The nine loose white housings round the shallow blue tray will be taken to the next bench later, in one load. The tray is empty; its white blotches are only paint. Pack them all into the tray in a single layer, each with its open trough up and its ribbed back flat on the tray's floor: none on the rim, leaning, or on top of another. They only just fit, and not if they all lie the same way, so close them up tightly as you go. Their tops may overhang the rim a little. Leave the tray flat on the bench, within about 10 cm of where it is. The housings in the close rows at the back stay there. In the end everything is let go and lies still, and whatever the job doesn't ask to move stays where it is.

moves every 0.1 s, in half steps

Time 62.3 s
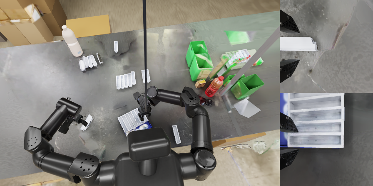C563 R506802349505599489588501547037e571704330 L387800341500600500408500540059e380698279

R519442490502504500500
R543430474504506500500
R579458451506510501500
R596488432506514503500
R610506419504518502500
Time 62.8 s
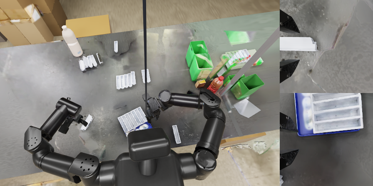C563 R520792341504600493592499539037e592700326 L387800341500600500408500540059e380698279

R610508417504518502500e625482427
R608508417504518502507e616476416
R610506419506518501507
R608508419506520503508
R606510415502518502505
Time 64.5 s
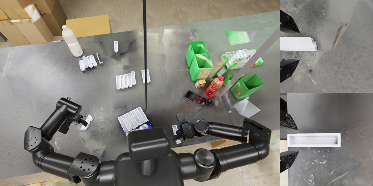C563 R566802309500600500599500514046e633693281 L387800341500600500408500540059e380698279

R497542494
R498534496
R500524496
R500512498500500500460
R498504500500500500460
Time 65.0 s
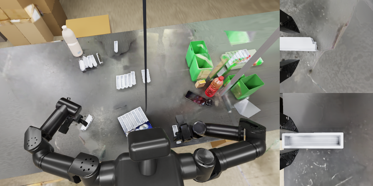C563 R566808308500600500599500513032e632695283 L387800341500600500408500540059e380698279

R498502500500500500464
R500502500500500500473
R500502500500500500473
R500502500500500500473
R500482500
R500462500
R485428511502486500490
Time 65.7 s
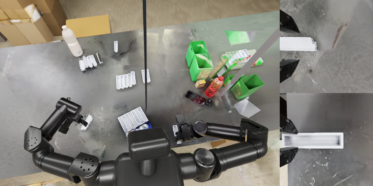C563 R565803307500600499599500515028e631694284 L387800341500600500408500540059e380698279

R470404519502472500490
R438428539504444502490
R417464553504422502490
R413486551502416500490
R420492547504418500490
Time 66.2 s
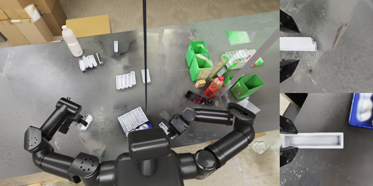C563 R549792314500600499574501568028e620693304 L387800341500600500408500540059e380698279

R424496543504418502490
R426496542502418500490e397482597
R426496540502418500490e394478585
R428494540502416500490
R422492539502418500490
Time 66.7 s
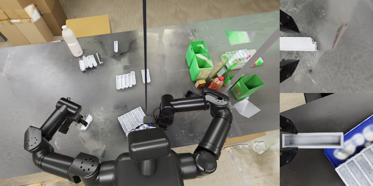C563 R533793323500600499513501599028e598692324 L387800341500600500408500540059e380698279

R414494537502418500490e406450546
R411498532500422500490e402424541
R420500539502426496490e403422532
R453506532502458496490
R476514522502486498490
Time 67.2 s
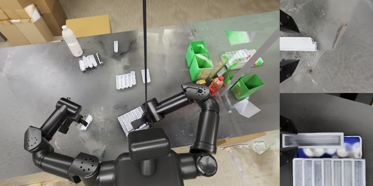C563 R512794332500600500454500589028e576680333 L387800341500600500408500540059e380698279

R491510511
R496502500
hold
hold
R502518500
R504536502
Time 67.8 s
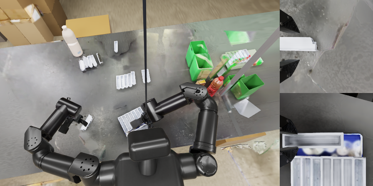C563 R512796333500600500454500589028e574682333 L387800341500600500408500540059e380698279

R504548500
R502550498
R500538496
R500526498
R500518498
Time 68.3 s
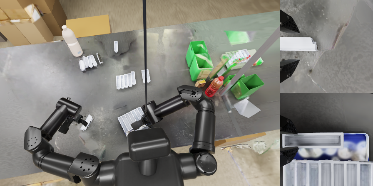C563 R512806333500600500454500589028e573688333 L387800341500600500408500540059e380698279

R502516496e504524496
R502510496e506520497
R501504494
R500500496
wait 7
R500500500500502500514
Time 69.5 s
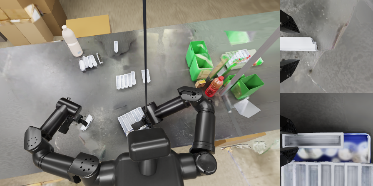C563 R512807333500600500454500589028e574690333 L387800341500600500408500540059e380698279

R500500500500502500510
R500500500500500500508
R500500504
R500500504
R500500504
hold
R500478504
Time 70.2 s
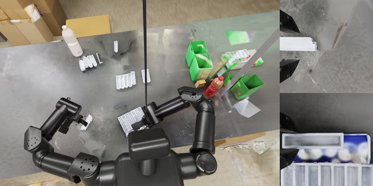C563 R512807332500600500454500589036e574690333 L387800341500600500408500540059e380698279

R500458502
R498448500511526517500
R498450500519554532500
R503460488516566544500
R497466486513566551500
